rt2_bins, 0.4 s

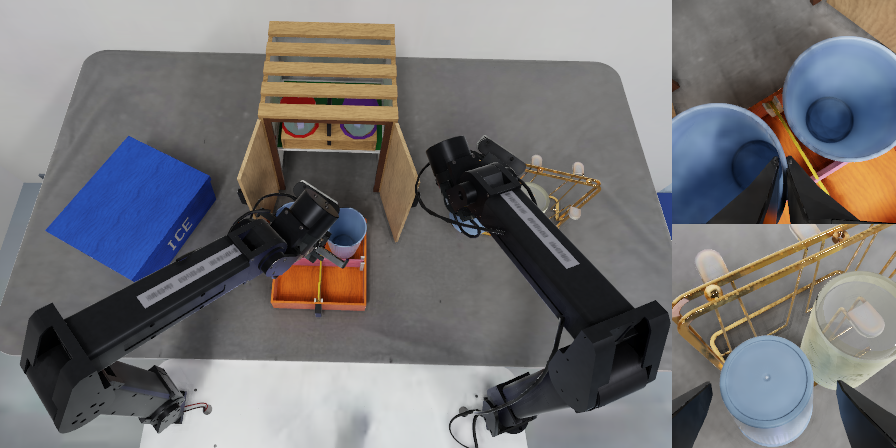R 374 -274 153, 43 -49 -76, -70 -71 6, 75. L 300 46 129, 49 -18 -85, -51 -85 -11, 5. Camera 1 1 855, 40 0 -92, 2 -100 1

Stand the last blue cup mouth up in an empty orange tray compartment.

0 133 122 118 128 128 128 42 128 128 113 128 128 128 255
